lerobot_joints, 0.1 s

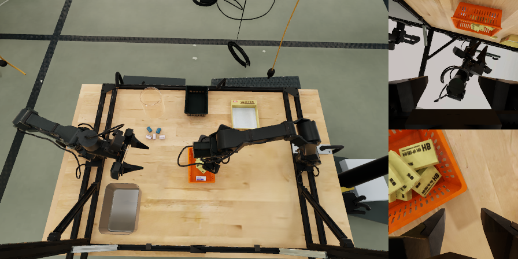R joints 5 116 97 -69 17 27, 14 -65 100, 30 5 -95, 89 -38 26, 32. L joints -20 20 14 -6 -11 -17, -57 211 201, -15 -97 -21, 96 -10 -25, 80. Camera -295 25 1009, 40 0 -92, 2 -100 0
{"right_j1.pos": 5.0, "right_j2.pos": 116.4, "right_j3.pos": 96.9, "right_j4.pos": -69.2, "right_j5.pos": 16.9, "right_j6.pos": 26.7, "right_grip.pos": 41, "left_j1.pos": -19.5, "left_j2.pos": 20.4, "left_j3.pos": 14.1, "left_j4.pos": -6.2, "left_j5.pos": -11.0, "left_j6.pos": -17.4, "left_grip.pos": 100}

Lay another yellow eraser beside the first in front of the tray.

{"right_j1.pos": 7.3, "right_j2.pos": 123.9, "right_j3.pos": 109.1, "right_j4.pos": -74.4, "right_j5.pos": 15.4, "right_j6.pos": 16.5, "right_grip.pos": 40, "left_j1.pos": -19.5, "left_j2.pos": 20.4, "left_j3.pos": 14.1, "left_j4.pos": -6.2, "left_j5.pos": -11.0, "left_j6.pos": -17.4, "left_grip.pos": 100}
